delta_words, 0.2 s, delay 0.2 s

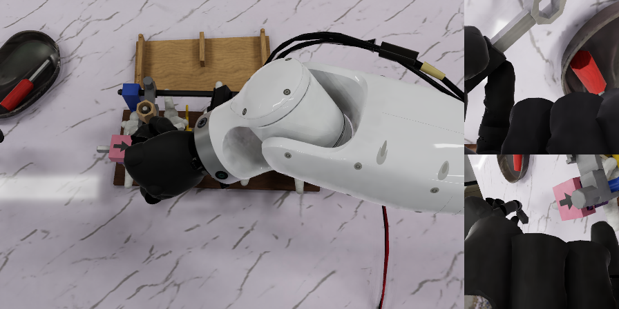R -103 564 216, -11 89 44, 96 -1 27, 42, tips -25 -113 211, -14 -165 205, -24 -125 103, -9 -127 94, 10 -120 89. L -418 652 257, 10 97 -23, 56 14 81, 12, tips 2 150 191, 4 160 183, -15 136 94, 0 135 82, 16 127 79. Camera 700, -2 93 36, 100 2 0

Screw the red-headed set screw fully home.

R right 0 open 3t500500500i500501500l500500500 L right 56 up 18 away 13 tipnear 27 ccw 26 tipright 10 close 12t500500500i500500500
